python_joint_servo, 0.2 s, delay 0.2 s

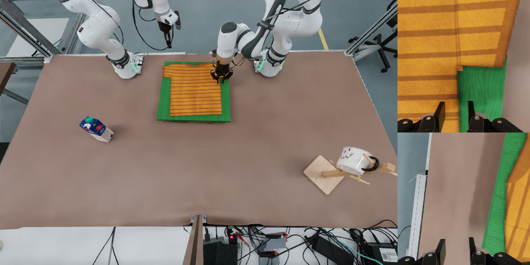R joints 60 -35 49 -161 34 131 -21, -88 -188 167, 0 0 -100, 98 19 0, 32. L joints -8 -9 -63 -156 -8 154 117, 165 152 99, 5 1 -100, 0 100 1, 31. Camera 823 28 932, -34 -2 -94, 0 100 -2
right.servo_j([1.039, -0.614, 0.861, -2.810, 0.600, 2.285, -0.368])
right.gripper.move(0.032)
left.servo_j([-0.138, -0.151, -1.094, -2.723, -0.139, 2.682, 2.044])
left.gripper.move(0.031)

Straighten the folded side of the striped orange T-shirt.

left.servo_j([-0.110, -0.091, -1.115, -2.727, -0.107, 2.717, 1.999])
left.gripper.move(0.032)
